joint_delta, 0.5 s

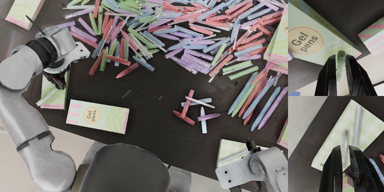R joints -82 -111 101 -36 -5 -8 56, 144 -242 75, -2 1 -100, 77 63 -1, 9. L joints -99 68 -117 11 -72 72 -46, 192 258 46, -38 -1 -92, -48 -85 21, 10. Camera 92 -3 951, 15 5 -99, 32 -95 0

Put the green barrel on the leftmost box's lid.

R500500500500500500500499 L535488521515473486537515
